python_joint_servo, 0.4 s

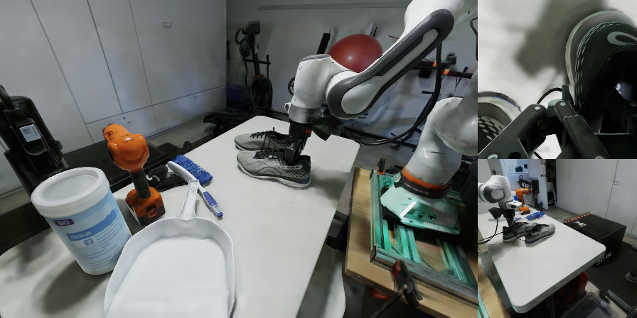R joints 3 -9 16 -150 2 142 24, 401 134 58, 0 -2 -100, 12 99 -2, 40. Camera 299 748 451, 39 -74 -55, -87 -49 3
arm.servo_j([0.052, -0.158, 0.283, -2.621, 0.034, 2.471, 0.420])
arm.gripper.move(0.040)

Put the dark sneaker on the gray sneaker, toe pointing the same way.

arm.servo_j([0.040, -0.134, 0.288, -2.607, -0.003, 2.472, 0.438])
arm.gripper.move(0.000)
